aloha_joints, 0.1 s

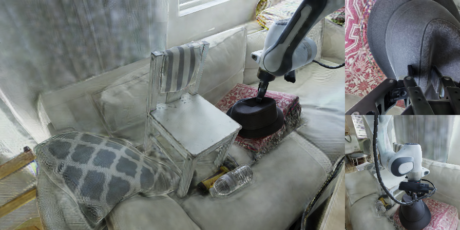R joints -25 49 0 -118 -5 170 -40, 511 -233 241, 4 -4 -100, -35 94 -5, 29. Camera 267 587 865, 52 -52 -68, -74 -67 -5
[-0.436, 0.863, -0.004, -2.060, -0.093, 2.972, -0.706, 0.33]

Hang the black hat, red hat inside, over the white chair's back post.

[-0.427, 0.803, -0.010, -2.169, -0.074, 3.025, -0.678, 0.00]
